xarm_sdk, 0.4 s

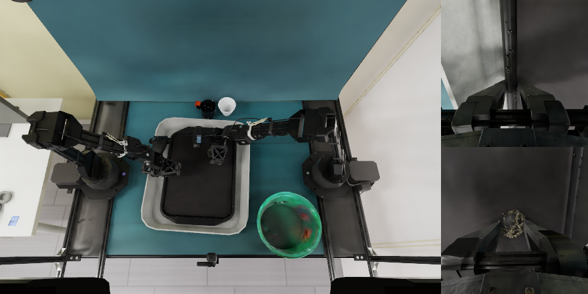R 108 13 25, 3 31 -95, 100 -6 1, 30. L 7 210 21, -1 -12 -99, -5 -99 12, 16. Camera -310 -18 1065, 39 0 -92, 0 -100 0
right.set_servo_cartesian([107.8, 13.4, 24.6, 179.3, -18.2, 86.6])
right.set_gripper_position(391)
left.set_servo_cartesian([7.3, 209.9, 21.1, 173.1, 0.0, -3.1])
left.set_gripper_position(206)

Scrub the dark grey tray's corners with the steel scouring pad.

right.set_servo_cartesian([163.7, -58.1, 21.3, 179.5, -17.4, 85.6])
right.set_gripper_position(0)
left.set_servo_cartesian([7.1, 211.1, 19.1, 173.3, 0.2, -2.9])
left.set_gripper_position(0)
